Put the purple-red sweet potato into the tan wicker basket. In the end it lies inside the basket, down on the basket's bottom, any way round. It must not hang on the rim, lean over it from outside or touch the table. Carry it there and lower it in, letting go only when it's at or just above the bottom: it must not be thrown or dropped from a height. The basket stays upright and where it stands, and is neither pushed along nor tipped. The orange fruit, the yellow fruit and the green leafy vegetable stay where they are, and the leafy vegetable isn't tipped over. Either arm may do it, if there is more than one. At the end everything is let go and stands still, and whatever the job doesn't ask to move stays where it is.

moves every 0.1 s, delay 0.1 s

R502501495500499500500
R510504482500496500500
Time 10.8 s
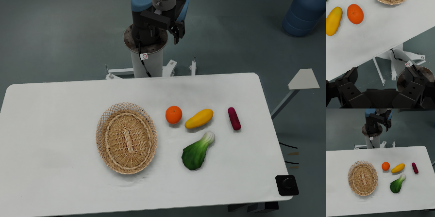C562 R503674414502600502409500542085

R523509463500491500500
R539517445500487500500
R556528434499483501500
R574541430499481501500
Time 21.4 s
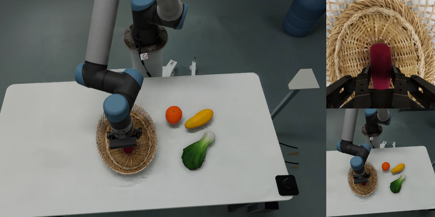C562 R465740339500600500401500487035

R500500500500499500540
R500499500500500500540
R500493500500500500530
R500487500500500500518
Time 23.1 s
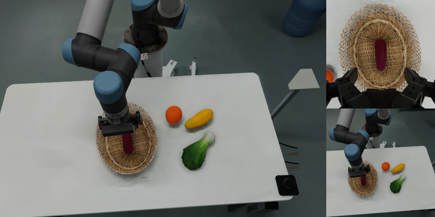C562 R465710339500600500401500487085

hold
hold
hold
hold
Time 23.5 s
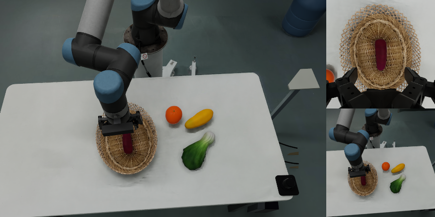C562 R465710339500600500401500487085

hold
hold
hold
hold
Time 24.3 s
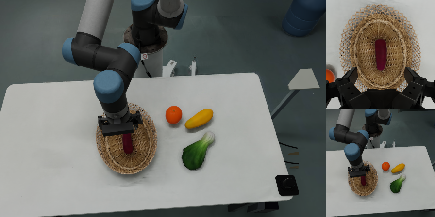C562 R465710339500600500401500487085

hold
hold
hold
hold
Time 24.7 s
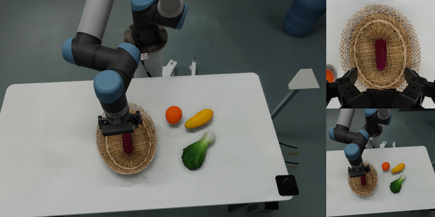C562 R465710339500600500401500487085

done
